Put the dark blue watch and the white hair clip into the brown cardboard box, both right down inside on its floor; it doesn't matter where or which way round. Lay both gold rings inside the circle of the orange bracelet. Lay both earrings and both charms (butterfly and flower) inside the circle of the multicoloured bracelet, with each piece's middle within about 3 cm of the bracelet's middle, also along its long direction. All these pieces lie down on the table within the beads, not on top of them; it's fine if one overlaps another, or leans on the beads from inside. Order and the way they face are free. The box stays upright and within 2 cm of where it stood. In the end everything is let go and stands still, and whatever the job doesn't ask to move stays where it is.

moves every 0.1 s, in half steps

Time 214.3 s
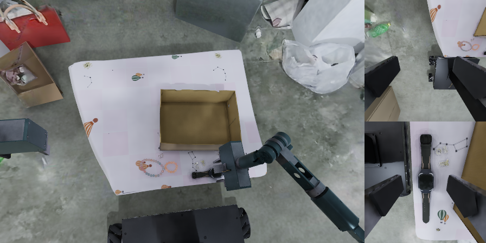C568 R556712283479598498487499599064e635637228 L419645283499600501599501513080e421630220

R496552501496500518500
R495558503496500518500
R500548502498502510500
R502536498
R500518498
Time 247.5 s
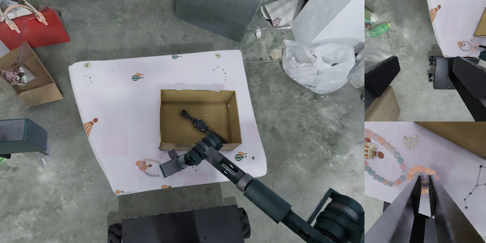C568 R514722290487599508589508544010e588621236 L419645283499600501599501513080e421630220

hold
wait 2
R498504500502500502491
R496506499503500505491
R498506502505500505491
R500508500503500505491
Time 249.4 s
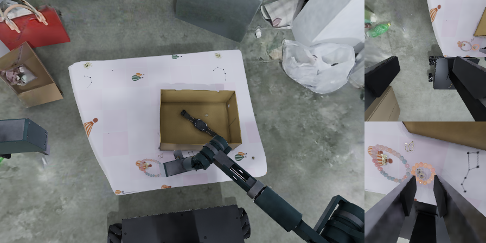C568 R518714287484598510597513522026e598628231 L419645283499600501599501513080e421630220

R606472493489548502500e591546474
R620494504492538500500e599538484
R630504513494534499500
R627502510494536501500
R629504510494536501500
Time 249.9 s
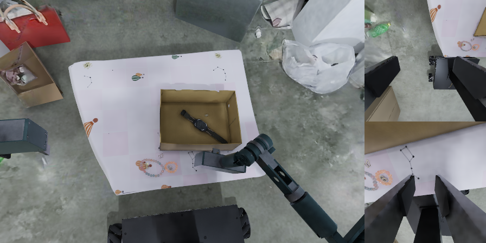C568 R549712289486599508598515484028e620637224 L419645283499600501599501513080e421630220

R627504510494534501500
R626502514492538498500
R625502520492540498500
R611502545492550500500
R602502568490560500500
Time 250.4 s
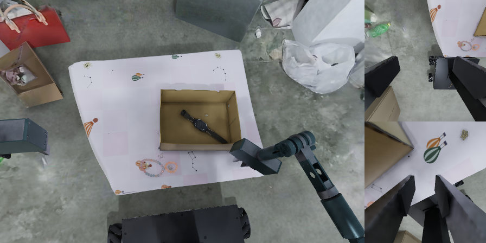C568 R580713295489599505583512445028e632639221 L419645283499600501599501513080e421630220

R570498596490566500500
R544498613490568500500e436478575
R518496622490566500500e421464594
R501500623490566500500
R485516603492568498500
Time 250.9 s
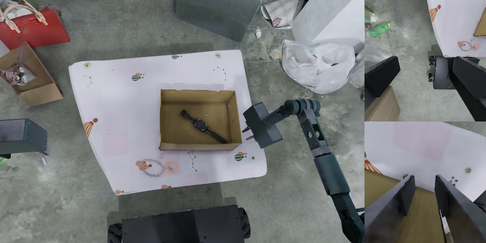C568 R589714325493600502534504406028e619631241 L419645283499600501599501513080e421630220

R476534579492568498500
R472536539494550499500
R474536507496532499500
R486520499498514500500
R494504499
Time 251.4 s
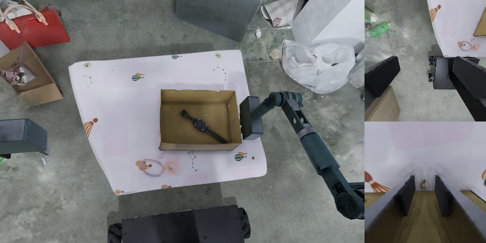C568 R584722332495600500500500400028e610621254 L419645283499600501599501513080e421630220

hold
hold
hold
hold
R491514502
R481530502500500502500
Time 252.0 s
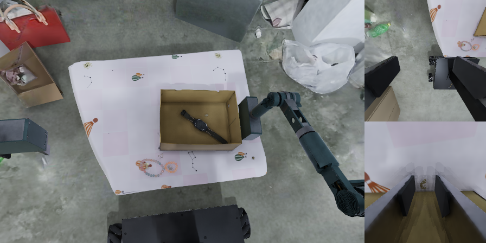C568 R583725332494600500501500400028e610620256 L419645283499600501599501513080e421630220

R485524501
R496514501
R500508502
R500502500
hold
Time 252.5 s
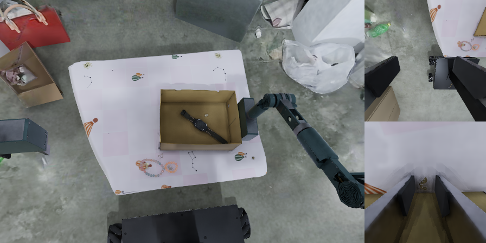C568 R581727332494600499501499400028e609616259 L419645283499600501599501513080e421630220

hold
hold
R500502500
hold
hold
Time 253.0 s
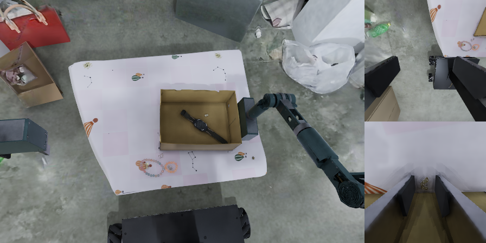C568 R581727332494600500501500400028e609616259 L419645283499600501599501513080e421630220

Re500492510
Re500492510
Re498492510
Re498492508
Re498492508
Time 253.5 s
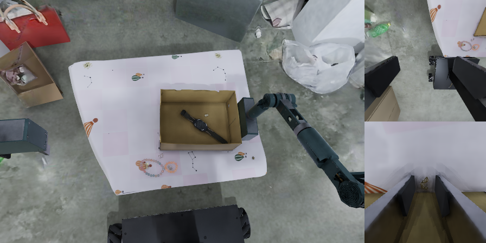C568 R581727332494600500501500400028e609616260 L419645283499600501599501513080e421630220

R500500500498500500472e500492508
R500500500498500500472e502492509
R500500500500500500490
R502500500500500500490
R500500500500500500490
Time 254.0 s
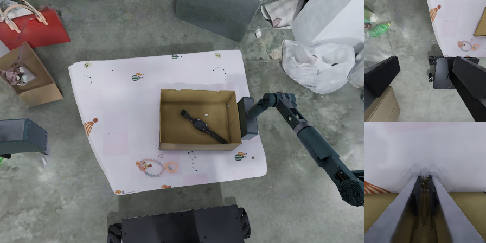C568 R581727333494600499501499400010e610617258 L419645283499600501599501513080e421630220

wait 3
R512480500502494502490
R522462501505488505490
R527462461510480510491
R522464421512474513491
R518484385512474511490
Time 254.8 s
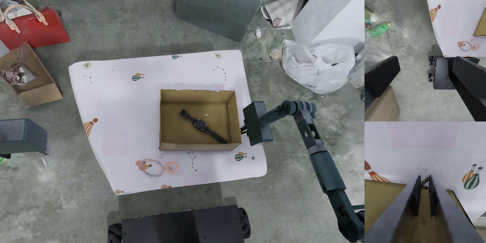C568 R586718323485599506516508402010e617632238 L419645283499600501599501513080e421630220

R507494377512476511491
R486500370513476509491
R468498379514474509491
R430498404513476509491
R405498427511480508491
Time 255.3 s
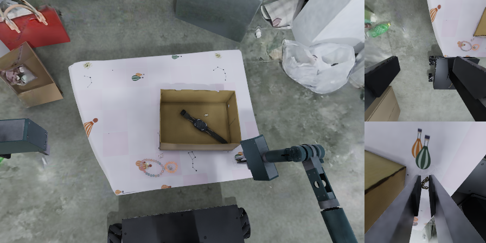C568 R577717295475596513536521409010e624641207 L419645283499600501599501513080e421630220

R382496459509484508491
R377496485509486506491e442492494
R371496492507488506491e437488507
R370494496507490506491
R372492498507490504491
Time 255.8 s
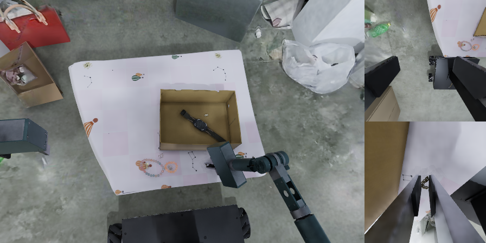C568 R544716291469594517546530416010e611639206 L419645283499600501599501513080e421630220

R372492498507488504491
R370492498507488506491e460482545
R372494496507490506491e465480552
R378496499507488504491
R374494498507488504491
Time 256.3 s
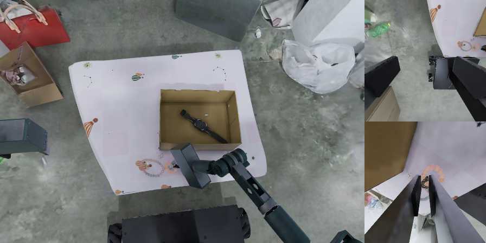C568 R512716291464591520552537423010e598633216 L419645283499600501599501513080e421630220

R382504498511488504491
R390514498513484507491e456460563
R437528497511484504491e490476557
R483536505512486502491
R500524500506492501491
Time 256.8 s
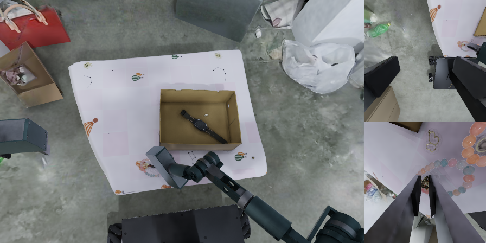C568 R494721291457587524559547434010e590626227 L419645283499600501599501513080e421630220

R502508498
hold
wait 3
R502502500
R504508503
R500506502502500500514
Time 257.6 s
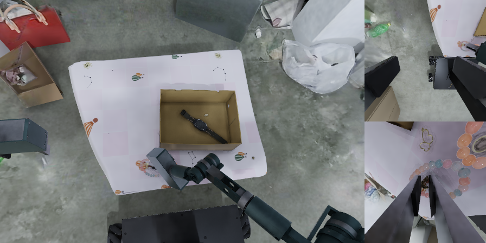C568 R494723290457587524560547435014e590626228 L419645283499600501599501513080e421630220

R500502500502500500507
Re511500515
Re509500516
R504500503
hold
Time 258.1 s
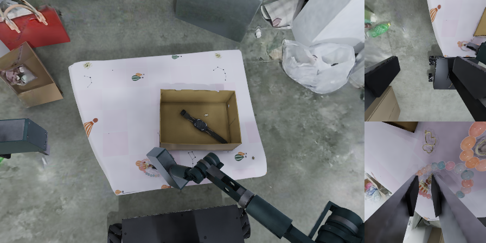C568 R494722291456586525559549436018e592626229 L419645283499600501599501513080e421630220

hold
hold
hold
hold
hold
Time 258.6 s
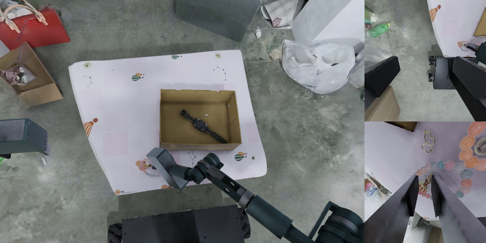C568 R494723291456586525559549436017e593627229 L419645283499600501599501513080e421630220

hold
R504476501
R506452501500498498500
R549448502502490490511
R594454499501480484511
R624478503504474480500e607532518
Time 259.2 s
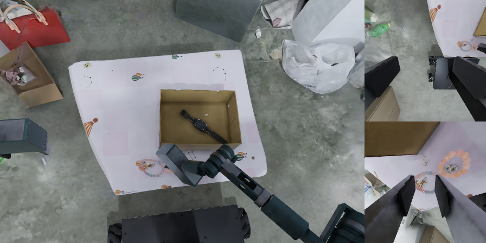C568 R507712291462590521569543442028e605632228 L419645283499600501599501513080e421630220

R632496505504472478500e605522526
R638506504503472476500
R636502506501472478500
R638502506501470478500
R636500506501470478500
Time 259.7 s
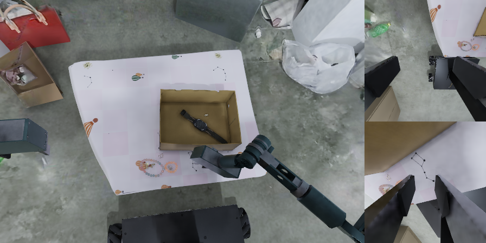C568 R543712291476596513590527465028e630635233 L419645283499600501599501513080e421630220

R636502504498472479500
R636502504498470481500e580492506
R638502506496470481500e577488504
R637502508494472480500
R635500518496470481500
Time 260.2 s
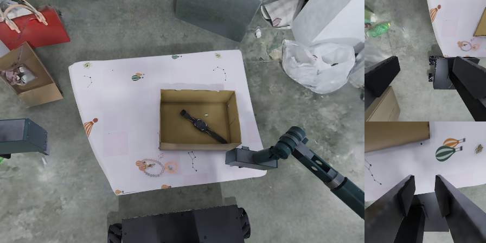C568 R578713292491600504599509492028e650631237 L419645283499600501599501513080e421630220

R633500527495470483500
R610520543495478487500
R589538555496484489500e506488520
R546544534497492493500e487502505
R511548508
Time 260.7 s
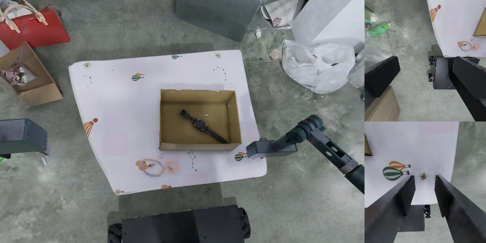C568 R600720301501600500600499507028e657627241 L419645283499600501599501513080e421630220

R496528499
R500506498
hold
hold
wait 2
R503514496
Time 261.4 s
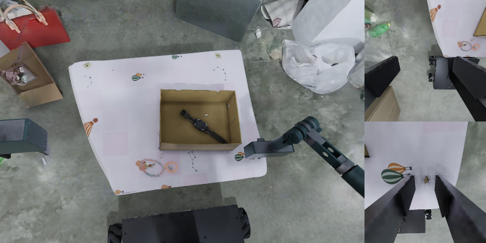C568 R599723301500600500600500507028e656628241 L419645283499600501599501513080e421630220

R506530493502500502500
R504526493
R503516496
R500506500
hold
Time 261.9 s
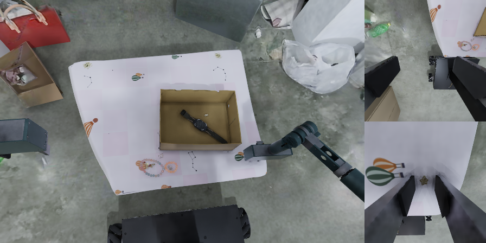C568 R600727300500600500600500507028e656629240 L419645283499600501599501513080e421630220

hold
hold
R500502500500500500472
R500502500500500500472
R500500500500500500490
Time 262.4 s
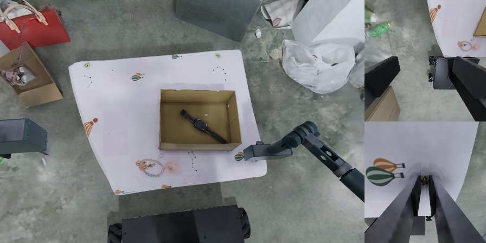C568 R600727300500600500600500507011e656629239 L419645283499600501599501513080e421630220

R500500500500500500490
R500502500500500500490
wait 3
R498474500501498504490
R496450499505496507490
R460450477513488517490
R420458453517484526490
R394476452512486523490
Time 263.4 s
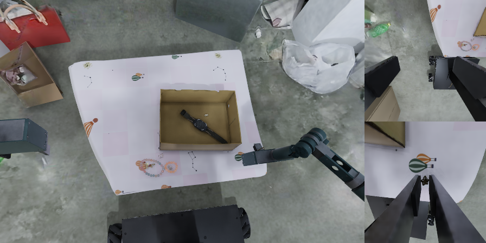C568 R588717295485598509598513517011e661629234 L419645283499600501599501513080e421630220

R379490465507490516490
R366494476506494509490e415532485
R364494484505496507490e400530488
R360496483502498509490
R362496486503496507490
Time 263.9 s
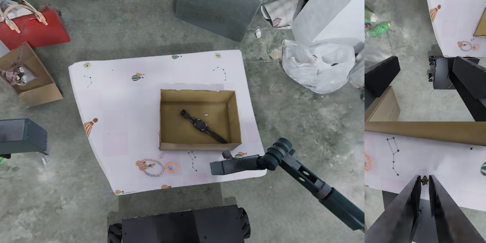C568 R555716289477596513595520523011e641635231 L419645283499600501599501513080e421630220

R360494487505496507490
R361492490505496507490
R362494488503496507490
R362494488503498507490e384484499
R362492486503498505490e384474499
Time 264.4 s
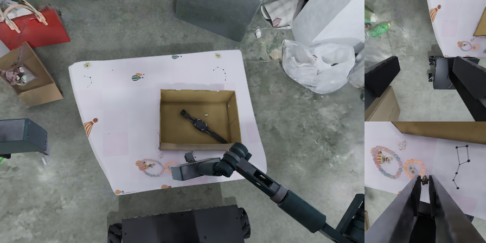C568 R519716286472595516593524526011e613633232 L419645283499600501599501513080e421630220

R360492483503496505490
R370500487505494507490
R378512489504494509490
R428528491504496509490
R471536494507496507490
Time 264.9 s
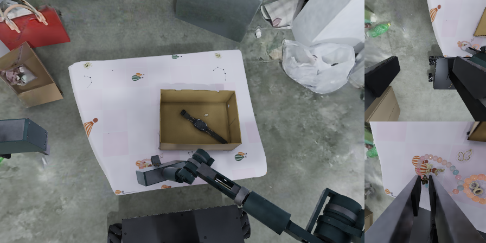C568 R492719285463591520590530531011e590623234 L419645283499600501599501513080e421630220

R498528498
R502508498
hold
hold
hold
R498502502501500504490
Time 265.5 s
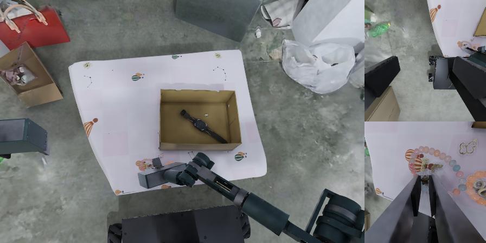C568 R492721284463591520590530532011e590623234 L419645283499600501599501513080e421630220

R497504504503500507490
R499504506503500507490
R500504502503500507490
R500504502503500507490
R499504504503500507490
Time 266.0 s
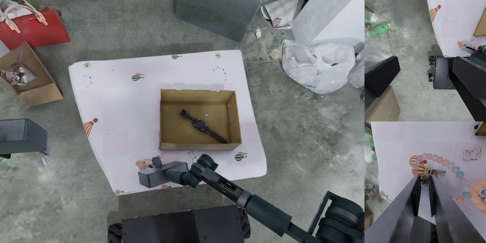C568 R491722285457587523588535533011e592625233 L419645283499600501599501513080e421630220

R500504502501500504514e512502511
R500504498500500500507e507498514
R502502502
hold
hold
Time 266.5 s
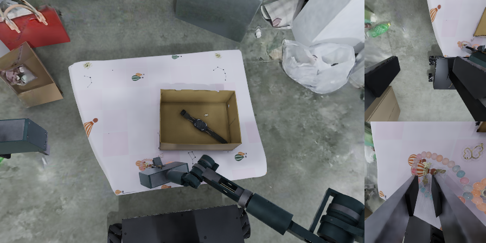C568 R491723285456587523587535533018e594625234 L419645283499600501599501513080e421630220

hold
hold
R516484501 L518514502500518500460
R530468502498500498500 L536528503500536500460
R570470506498500491500 L559548502500558500478
R600474508494500489500 L575562503500574502493
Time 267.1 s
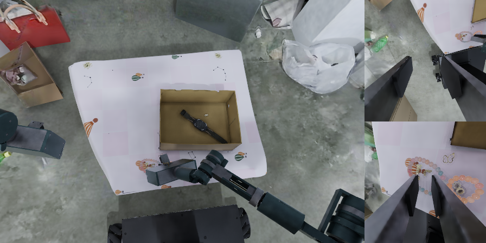C568 R501716287459589521589533533018e604629234 L429651285499600503598502480041e419631217

R620478512495500487500 L583570503500584502500
R625478516495500485500 L587574504500588502500
R628478514493500484500 L587574502499588504500e489502496
R628478514493500486500 L587574502499588504500e493498505
R630480514493500486500 L591572504500590502500
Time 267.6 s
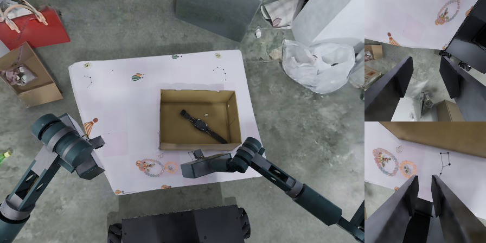C568 R533710289472595514592523531018e628633237 L452671286500600504550504414039e415631216

R629480516495500485500 L589572504499590504500
R627478516495500485500 L587572506501588504500
R628478514493500484500e571494500 L587572506501588504500
R630478514493502484500e568492498 L587570506499588504500
R626478514493502486500 L588570508499588504500
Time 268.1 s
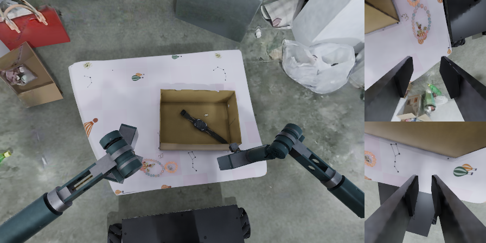C568 R567704292485599508595512529018e648631239 L475691288499600504469504405039e417628224

R628478514493500486500 L590570508501588504500e560500525
R630478514493500484500 L591570506501588504500e572506515
R618478514495500485500 L586572510502588502500
R607480514497500487500 L576574516501588504500
R584484509496502491500e538486494 L551576531501582506500e570488525
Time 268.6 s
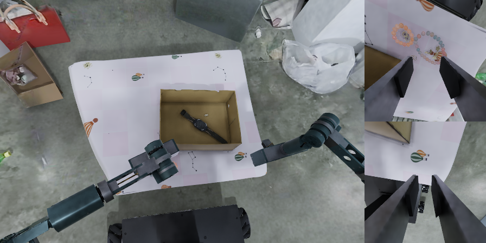C568 R597699295498600502596502529018e665625240 L496711292500600506408502460039e432625232

R562490507497502493500e524492493 L534576542501578504500e576488518
R528496504 L517560534500556502500
R510498502 L502542529501538504500
L500518518502518502500e524498501
L501504504e512506490
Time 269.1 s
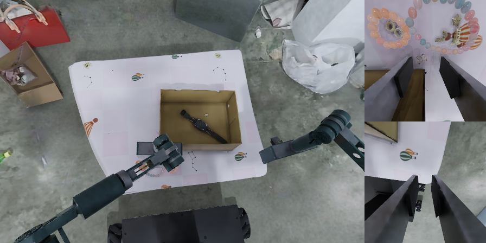C568 R603698296500600501596500528018e668624239 L499722300500600507400500498039e444622235

hold
hold
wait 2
L506502499496510499500
L513504499494520499500
L510502500498512500500
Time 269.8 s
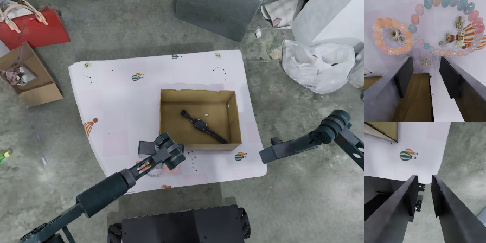C568 R603698296500600501596500528018e668624239 L501723299501600504400501506039e446622236

Le514504493
Le510506490
hold
hold
L500502500
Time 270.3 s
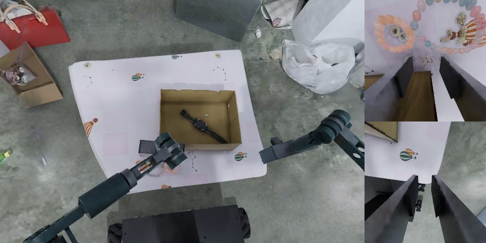C568 R603698296500600501596500528018e668624239 L501723300501600505400501506039e448623235

hold
L500504500
L500506502e518504491
L500506502e518506490
L503506496498500500500
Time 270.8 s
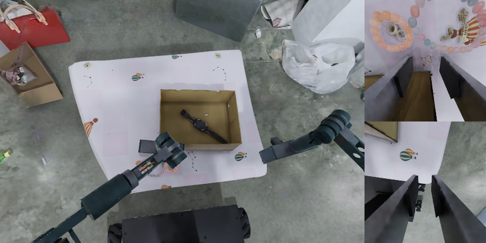C568 R603698296500600501596500528018e668624239 L501724300501600505400500507039e450623234

L500506498
L500504500
L500504500
L500506500
L500506500
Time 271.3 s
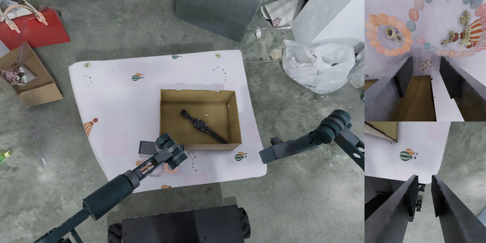C568 R603698296500600501596500528018e668624239 L501725299500600504400500507039e451623234

L500506500
L500506500
L500506500
L500506500
L498504500
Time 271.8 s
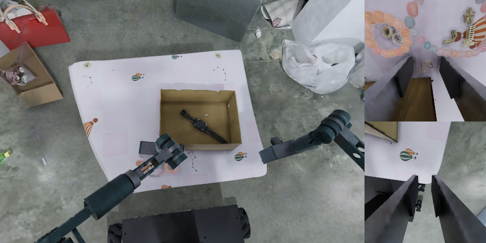C568 R603698296500600501596500528018e668624239 L501727299500600504400500507039e451623234

L500502498
Le509500496
hold
hold
hold
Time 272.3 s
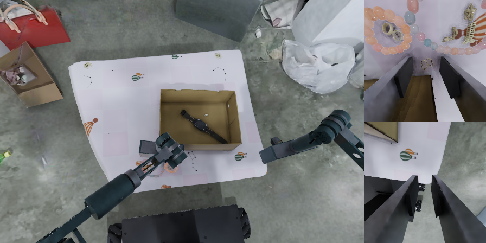C568 R603698296500600501596500528018e668624239 L501726300501600504400500507039e452623234

hold
L498504500
L498506500
L500504500
hold
hold
